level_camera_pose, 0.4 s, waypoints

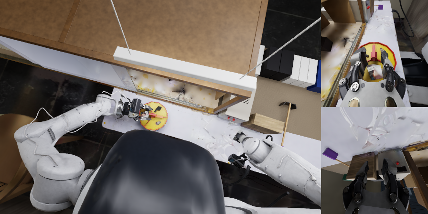R 412 911 3, 15 97 21, -82 0 57, 40. L -57 934 126, 95 26 -15, -15 0 -99, 39. Camera 1027, 0 98 18, 100 0 0
R603728251515597521418500557040 L486734282595526485485500401039

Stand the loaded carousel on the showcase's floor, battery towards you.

R603728251515596521418500557040 L487734282595526485484499401000
